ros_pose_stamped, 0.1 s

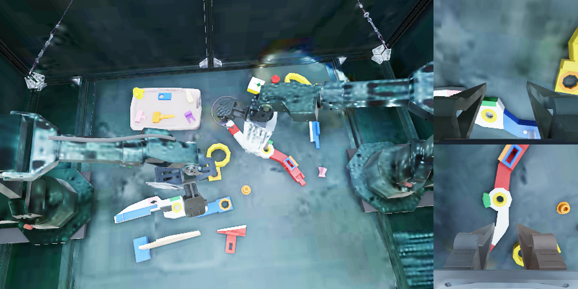R 114 -112 100, -1 -5 -100, -91 42 -1, 31. L 42 107 50, 4 18 -98, 15 -97 -17, 55. Camera -168 27 795, 37 -3 -93, -9 -100 -1
right_pose: {position: {x: 0.1137, y: -0.1118, z: 0.1002}, orientation: {x: 0.539, y: -0.842, z: 0.019, w: 0.018}}
right_gripper: {position: 0.0313}
left_pose: {position: {x: 0.0417, y: 0.1069, z: 0.0501}, orientation: {x: -0.993, y: -0.072, z: -0.029, w: 0.090}}
left_gripper: {position: 0.0552}

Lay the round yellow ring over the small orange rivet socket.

right_pose: {position: {x: 0.1239, y: -0.1078, z: 0.1185}, orientation: {x: 0.537, y: -0.844, z: 0.006, w: 0.004}}
right_gripper: {position: 0.0317}
left_pose: {position: {x: 0.0415, y: 0.0424, z: 0.0445}, orientation: {x: -0.988, y: -0.038, z: -0.148, w: 0.027}}
